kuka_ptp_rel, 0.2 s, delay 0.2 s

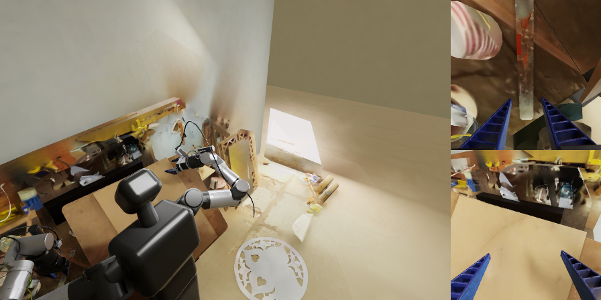R joints 43 -61 -72 -122 -125 50 -125, 341 -420 275, 90 35 -27, 37 -93 4, 103. L joints -54 72 -34 -104 83 91 89, 397 271 32, 13 -12 -98, -67 -75 0, 47. Camera -577 348 1082, 47 -72 -52, -84 -55 0

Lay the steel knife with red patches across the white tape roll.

L: PTP_REL {A1 0.33, A2 -0.15, A3 -0.17, A4 -0.05, A5 -0.36, A6 -0.35, A7 -0.01}
L: GRIP(45.7)
